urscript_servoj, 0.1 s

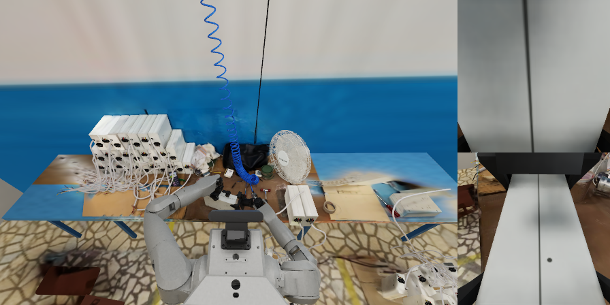R joints -16 -25 36 84 -15 -11 43, 580 14 146, 31 88 -37, 94 -34 -1, 77. L joints 66 36 -90 -79 -15 27 74, 626 142 151, 1 9 -100, -94 35 2, 77. Camera -122 2 1424, 69 3 -72, 1 -100 -3
servoj([-0.2743, -0.4361, 0.6206, 1.4714, -0.2602, -0.1854, 0.7432]) # right
rq_move(36) # right
servoj([1.1516, 0.6257, -1.5722, -1.3823, -0.2553, 0.4657, 1.2945]) # left
rq_move(36) # left

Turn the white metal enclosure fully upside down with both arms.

servoj([-0.2800, -0.4263, 0.6259, 1.4585, -0.2510, -0.1823, 0.7307]) # right
rq_move(149) # right
servoj([1.1415, 0.6171, -1.5700, -1.3628, -0.2601, 0.4556, 1.2792]) # left
rq_move(152) # left
